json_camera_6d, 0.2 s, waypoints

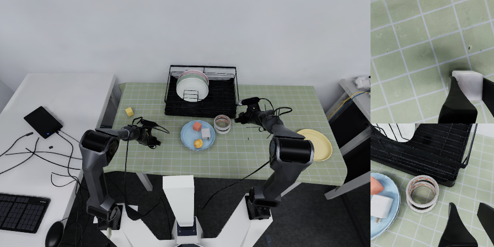R 286 -40 1007, -16 -11 98, 96 -24 13, 35. L -181 99 1086, 13 28 95, 94 27 -21, 31. Camera 978, -3 -55 -83
{"right": {"position": [0.286, -0.040, 1.007], "rotation": [-0.217, -0.966, -0.140, 0.963, -0.235, 0.129], "gripper": 0.035}, "left": {"position": [-0.181, 0.099, 1.086], "rotation": [0.317, -0.920, 0.231, 0.940, 0.271, -0.207], "gripper": 0.031}}

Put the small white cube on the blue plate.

{"right": {"position": [0.287, -0.040, 1.007], "rotation": [-0.217, -0.966, -0.140, 0.963, -0.235, 0.129], "gripper": 0.036}, "left": {"position": [-0.177, 0.089, 1.068], "rotation": [0.316, -0.918, 0.239, 0.940, 0.270, -0.209], "gripper": 0.000}}
